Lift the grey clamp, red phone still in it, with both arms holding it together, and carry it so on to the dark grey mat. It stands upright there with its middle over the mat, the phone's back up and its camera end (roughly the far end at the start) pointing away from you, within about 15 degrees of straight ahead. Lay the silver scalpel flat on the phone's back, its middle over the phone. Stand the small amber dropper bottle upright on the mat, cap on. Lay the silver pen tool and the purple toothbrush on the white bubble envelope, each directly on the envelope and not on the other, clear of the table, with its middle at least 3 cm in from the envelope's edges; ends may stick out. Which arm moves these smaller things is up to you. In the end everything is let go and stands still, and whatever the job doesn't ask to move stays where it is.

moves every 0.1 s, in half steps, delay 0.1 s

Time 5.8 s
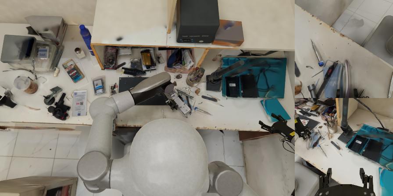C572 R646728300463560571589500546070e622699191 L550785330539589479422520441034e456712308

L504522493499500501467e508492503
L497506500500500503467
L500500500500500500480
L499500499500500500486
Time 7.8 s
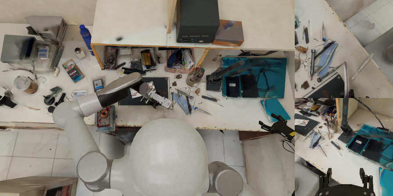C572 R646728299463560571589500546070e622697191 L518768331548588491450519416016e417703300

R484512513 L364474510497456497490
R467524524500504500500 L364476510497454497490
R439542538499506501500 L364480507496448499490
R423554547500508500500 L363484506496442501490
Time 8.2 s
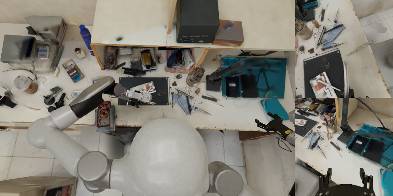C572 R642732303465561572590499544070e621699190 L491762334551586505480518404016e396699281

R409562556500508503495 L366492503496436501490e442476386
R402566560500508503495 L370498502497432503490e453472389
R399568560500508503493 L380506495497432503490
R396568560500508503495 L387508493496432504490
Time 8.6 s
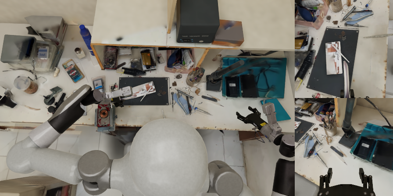C572 R625746315472561574593499537067e620704191 L464760335543586527527516405016e385692260

R396568563500508503494 L391510492496432504490
R395566564500508503500 L395508493496432504490
R395566561500506503495e519548562 L395508493494432506490
R395566561500506503500e518554572 L397508495497434506490
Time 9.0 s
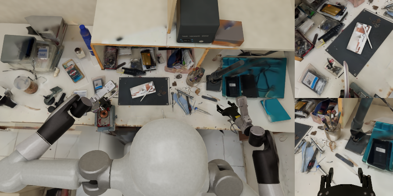C572 R606761328478561576596499529062e623711199 L442761335523588542571514431016e382683248

R406564570500506503495 L400510495497434506490
R413566574499506501500 L401512493496432504490
R440558576 L404514496497434503490
R455548575 L402518500500434503490
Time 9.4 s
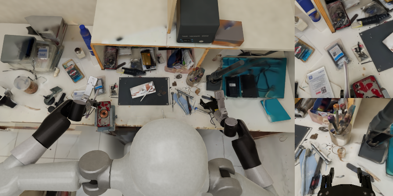C572 R589776341482563576597499524058e625723216 L422763335498589545595515474016e381680244

R477534559 L407530502501432504490
R485522542 L411540503501432504490
R494512520 L422558506504434504490
R497504506 L425570509506436506490
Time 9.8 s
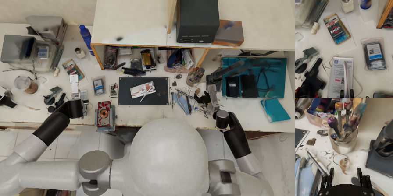C572 R584782352482562576597499524058e622730226 L401769336473588540595518525016e382683247

L449582505503452503490
R497502497 L466584505503468503490e514574528
R497502497 L486568500500484503490e511560514
R499502499 L500558489496494499490
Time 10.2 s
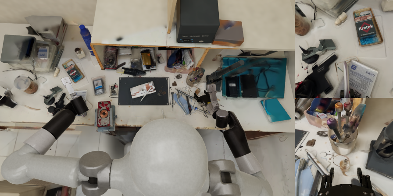C572 R584782352482562576597499524058e622731227 L391784338459585532582519554016e383694254

L500526497
L499508499
L499504499
L499504499
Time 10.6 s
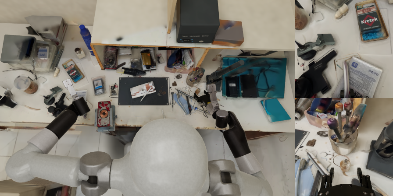C572 R584782352481562576597500524058e622731227 L391788337459586531582520554016e384698255

L499504499
L499504499
L499504499
L499504499
R494516514500500500494 L499504499
R490530530500502500494 L500504497
R491524537501500501492 L500504497
R491518537503500500494 L499504499
R497508523503500500460 L499504499
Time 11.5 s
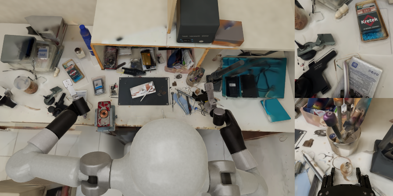C572 R582788357482562576597500523052e619735231 L391788337459586531582520555016e384698255

R496502507500500500460 L500504497
R500498503500500500462 L500504497
R500496503500500500475 L499504499
R500496503500500500475 L499504499
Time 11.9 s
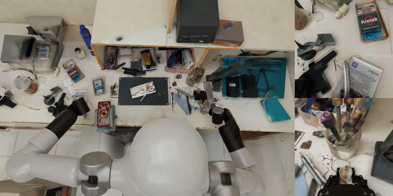C572 R582789358482562576597500523027e618736233 L391788337459586531582520555016e384698255

R500496503500500500475 L500504497
L500504497
L499504499
L499504499
L500504497
L500504497
L499504499
L499504499
L500504497
R500478497 L500502497500500500514
R500456492501498499490 L500500497500500500513
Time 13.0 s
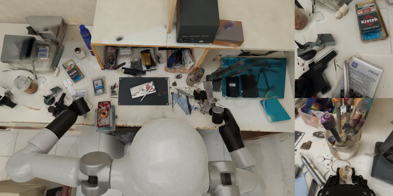C572 R582788358481562576597501523027e619735233 L391788337459586531581520555016e384698255

R480436477497484494490 L500502497500500500510
R458430463492474491490 L504504499
R421450491496470493490 L507482499500504497500
R388478520500470497490 L510460499
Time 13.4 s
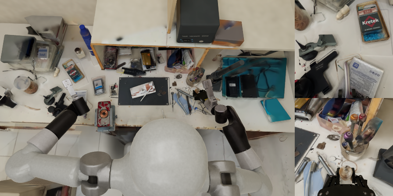C572 R575776354474565571594498535027e622731234 L391788337459586531582520554025e384696254

R374494540503474500490 L525436503501524496500
R375498550504476504490 L548426506503544492500
R372500553503478506490 L559426503502556490500
R376502554504480504490e434534581 L565432503503562489500
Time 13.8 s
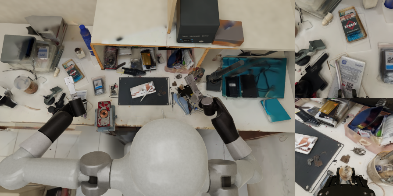C572 R550776361461565566585499552027e616737249 L399776337472588539593514534026e382687249

R376504551504480504490 L575442502503564489500
R379510548503480506490 L581448499503564492500
R418532533503486503490 L593460498503562492506
R456556521503492500490 L600468497503562492506
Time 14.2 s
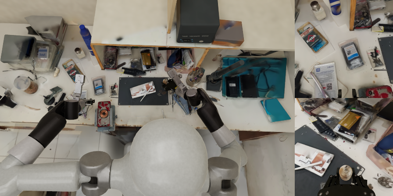C572 R527778371450562561577500563027e604741263 L417765337501589547599506487027e382677243

R484560504 L610476498504564490508
R496546499 L616480498506564492505
R500524497 L603486497504556493506
R500514494 L591488498504548493500
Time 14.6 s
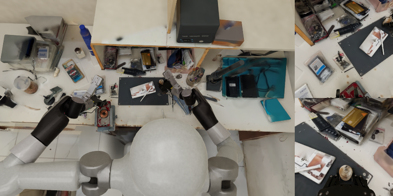C572 R523787373449561560576499565027e600742266 L440761336528587542582501443036e382680245

R500506497 L564492502503532494500
R500506497 L544494502501520496500
R500506497e493506496 L521496502501510499500
R499504499e493506496 L506498503
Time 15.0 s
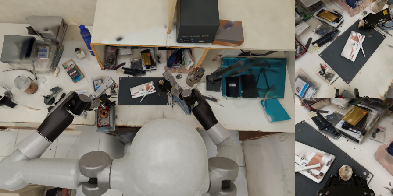C572 R523788372449561560576499565027e600742266 L452760335539585536568499427039e382686250

R499504499
hold
hold
R501500499500500500521
R500498500500500500521
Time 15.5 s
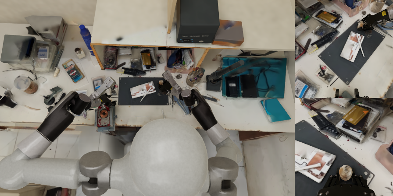C572 R523788372449561560576499565027e599743265 L452760336539585536568500426039e382687250

R500498500500500500517
R500498500500500500505
R511486486
R524474473
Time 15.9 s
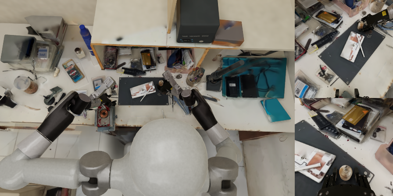C572 R523788372449561560576499565044e599743265 L452760336539585536568500426039e382687250

R550464459500498500500
R568458447499494499500
R598470446497484497496
R616484450497478497500
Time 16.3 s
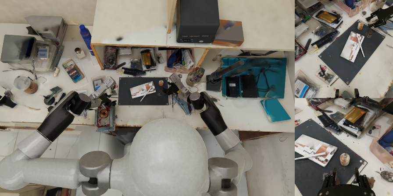C572 R533780362445561557572501569044e611738257 L452760336539585536568500426039e382687250

R632492457499478493492
R629494457499476493493
R612506469497480494491e541452474
R595518477499482496494e521474482
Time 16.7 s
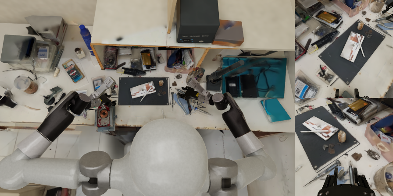C572 R556777353437563545558500581037e626725250 L452760336539585536568500426039e382687250

R545528489499490499500
R514536503
R493520501
R497504503
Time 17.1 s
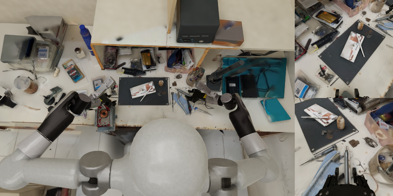C572 R564783351435565540553500585034e627723249 L452760336539585536568500426039e382687250

R501498504
R501496504
R501496504
R500496503
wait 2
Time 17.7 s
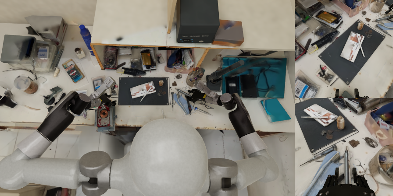C572 R564783351435564540553500585034e627724250 L452760336539585536568500426039e382687250

hold
R494514511
R487530521
R481534515
R483530511
R491518506500502500467
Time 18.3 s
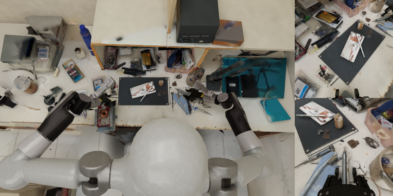C572 R562789354435565541553500585034e624727252 L452760336539585536568500426039e382687250

R496506501500502500467
R499504499499500501479
R500504497499500501486
R500504497499500501486
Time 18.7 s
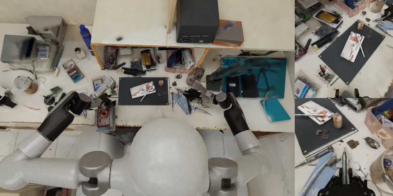C572 R561790355435564541553500585015e623728253 L452760336539585536568500426039e382687250

R500504497500500500486
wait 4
R497478497
R496454496
R459440490501488501490
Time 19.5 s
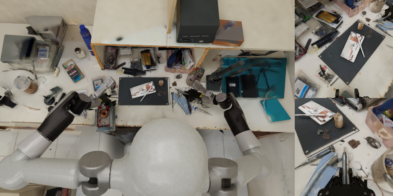C572 R561788354435565541554501584015e623728253 L452760336539585536568500426039e382687250

R425442481503476500490
R391460472503466500490 L518504499501512496500
R374476466504462501490 L537510498504522490500
R365484465503462503490e451534545 L562520498507536482500
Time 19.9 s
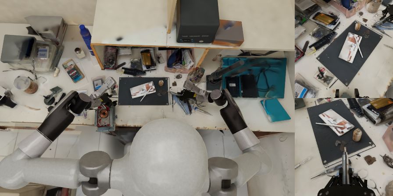C572 R545781348430565528538501593015e622728257 L455760336543583535563500422039e382688251

R365484465503462503490e443536550 L579528495507548479500
R363484466503462503490 L592534494509554477500
R369484469504464501490 L603534497510558473500
R381484482504470501490 L598536500509550475500
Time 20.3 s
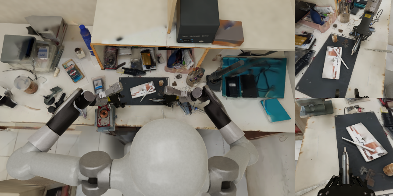C572 R518781339424565508511501599015e611734267 L471765335565573520530499405039e386699258

R394486489503476503490 L589538502506540480500e550586551
R425488498501486501490 L564530502502524487500e541566536
R448488501501492501490 L547522502499512490500
R474490505 L520512500501506496500
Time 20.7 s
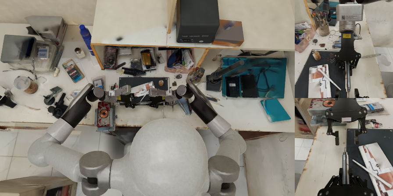C572 R500780335424564497497501600015e601736276 L487772336577564505506500400039e393713268

R490490504 L509504497
R500494506
R500494506
R500494506
R499492504
R500494503
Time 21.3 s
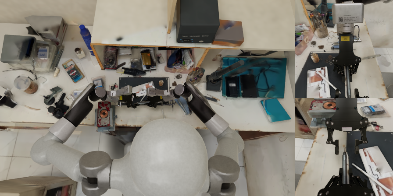C572 R498780336423564496496501600015e599736277 L488772336578563504504501400039e395714269

R499496501
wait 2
L508516500499500501496
L516534499
L520536497
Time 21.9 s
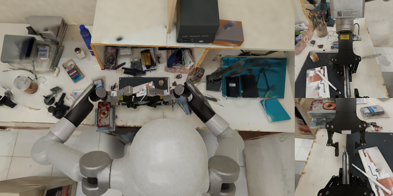C572 R498779336423564496496500600015e599736277 L489775336577563504504501400037e395715269

L517532497
L510516499499498499465
L503504500499498499465
L501500501500500500478
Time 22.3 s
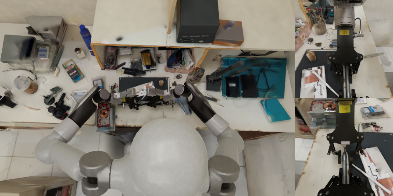C572 R498779336423564496496500600015e599736277 L492780335577563504505500400017e397718270

L501498501500500500490
L501498501500500500490
L501498501500500500490
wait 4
R500500500500500500523
R500500500500500500523
R500500500500500500519
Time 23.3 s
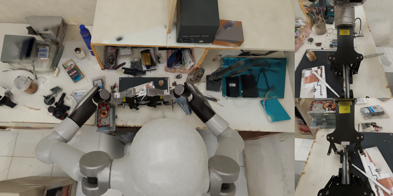C572 R498779336423564496496500600024e599736277 L492780335577563504505500400011e397718270

R500500500500500500505
hold
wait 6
R513488502 L480486500
R524474502 L459472498
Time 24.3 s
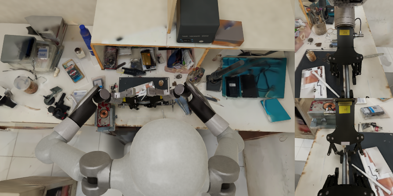C572 R498778336423564496495500600034e599735277 L491779335577563503504500400011e397717270

R528472503500500500506 L438452505
R524478502500500500506 L428440506
R494492489500500503505 L406436519501486501490
R466502474500502506500 L389438524500472503490
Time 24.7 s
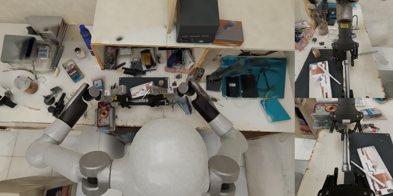C572 R502773336423564497495499600038e602734276 L479769336578563504506499400011e391709265

R445508456497502508500 L372464527497450506490
R434512447497500508500 L368486528496434507490e464414420
R430512443496498510506 L367502519493432510490e474402430
R431512444497500511506 L373506513493432510490
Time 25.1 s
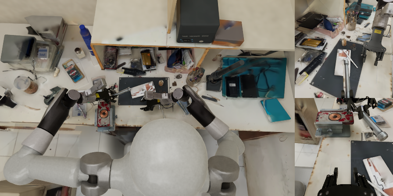C572 R490774329419559498497499600040e599738273 L454761344569564533544499410011e383693252

R431514447498500510506 L377512509494432508490
R431514444497500508500 L385518503496434507490
R427512451497500508500 L394530498496432504490
R427516457497500508500 L401534496497432503490e506456500
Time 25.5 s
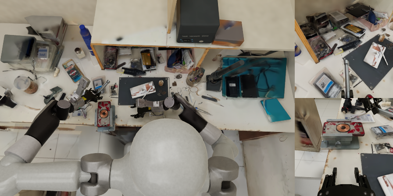C572 R476775320415553499498498600045e592744270 L429762348541568561583500445011e382675245

R427518468 L411544492499432504490e503482509
R428520475 L417552489499434504490
R441516485 L429554485501434501490
R455512491 L431554487503432503490
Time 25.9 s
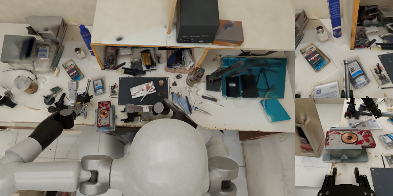C572 R462778315414550498498499600045e583747269 L408770348503567574600503494011e382674245

R479508498 L448548484503434503490
R494504497 L459542487503434506490
R501504499 L487546490503450509490
R501504499 L513550496503468509490
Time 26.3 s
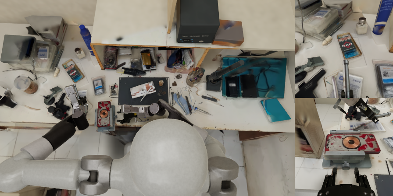C572 R457779314413550498498500600045e579748269 L396779345463565567591509541011e382691248

R501504499 L516550496501484504490
R501504499 L510546499e516552496
L500524500e507526493
L500512494
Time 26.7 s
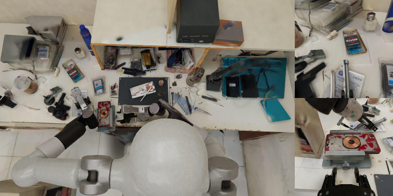C572 R457779314414550498497499600045e579748269 L397787345455562564586511551011e386706249

hold
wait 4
L499502499500500500514
L500500500500500500513
L500500500499500499510
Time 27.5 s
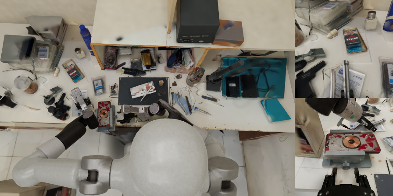C572 R458779314414550498497500600045e579748269 L397788344454562564585511551016e386706249

hold
L503478497497504494500
L503454494496506493500
L502438490489516477500
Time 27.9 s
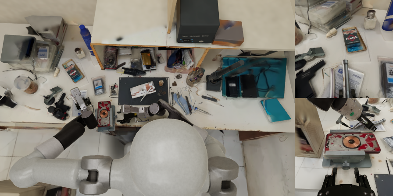C572 R458779314414550498497500600045e579748269 L398786344457565563586509550022e385701248

L509440483479528462500
L496436479478532460500
L499446473476534456500
L506452463476534456508
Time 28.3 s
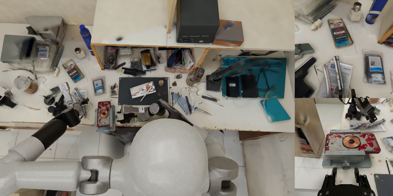C572 R458779314414550498497500600045e579748269 L403776339494582556594486530022e382673246

L516458456476534453508
L549470438479534453524
L566480427483530457520e508476503
L574492424488524467527
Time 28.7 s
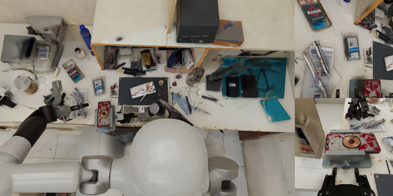C572 R458779314414550498497500600045e579748269 L413769327538584538589455510041e385660244

L566504433490516479518
L553504451494512486516
L534502469499508490508
L516500487
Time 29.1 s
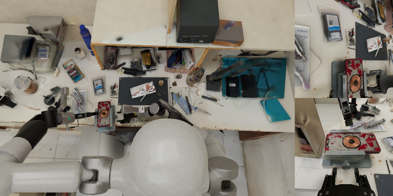C572 R458779314414550498497500600045e579748269 L425769315555579528581442503067e386658245

L504500496
hold
hold
Re515486521
Re528470543
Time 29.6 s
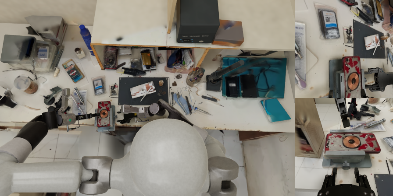C572 R458779314414550498497500600045e579748269 L427769314557578527581441502069e386658245

R504498507e532458555
R503500506e531452557
R504504504e528446560
R506506506e528438562
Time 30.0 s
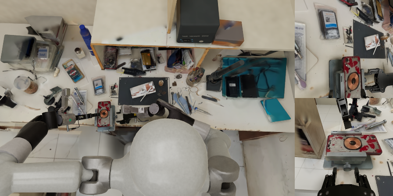C572 R457779313413550497497500600045e584741278 L427769314556578527581441502069e386658244

R507506507e525432565
R510508510e519426565
R511508509e515422564
R513508510e508418562
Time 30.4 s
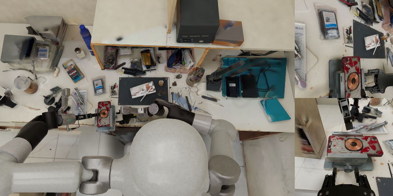C572 R456779313413549497496499600045e587732287 L427769314556578527581441502069e386658244

R510508510e504434550
R511508511
R508506509
R506506506
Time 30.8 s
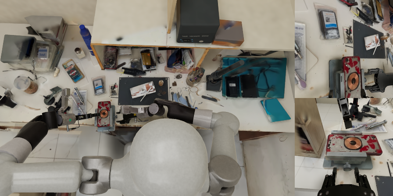C572 R457779313414550497496499600045e588725293 L427769314556578527581441502069e386658244

R504504504
R503502503
hold
hold
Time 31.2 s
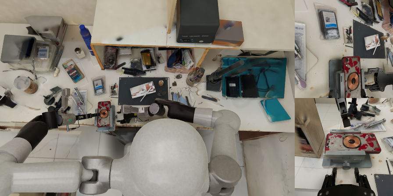C572 R458779314414551498497499600045e588722295 L427769314556578527581441502069e386658244

hold
hold
hold
R487508498 L507512499
R475516497499498501500 L514526494
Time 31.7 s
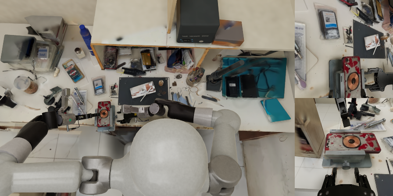C572 R457780314414551498498499600045e587722295 L427769314556578528581441502069e386658245

R465516493 L523532492
R463518491 L524534490499498499500
R466510491 L527524493
R470506493 L530516496
